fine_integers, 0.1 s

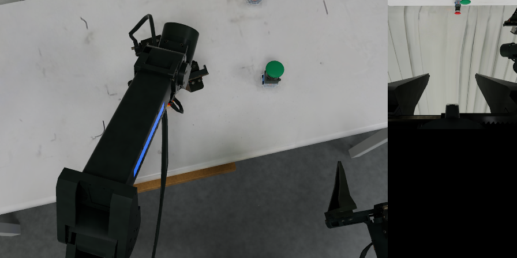R 243 -250 245, 100 -1 -3, 1 100 -1, 84. L 504 43 72, 32 6 -95, -17 99 1, 70. Camera 172 40 817, 30 -5 -95, -18 -98 0
24262,-25013,24496,3,15970,-124,8380,50423,4346,7205,-2398,28055,524,6974

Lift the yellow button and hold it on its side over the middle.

24262,-25010,24496,3,15970,-123,8380,50711,4554,6385,-2432,28026,554,6932
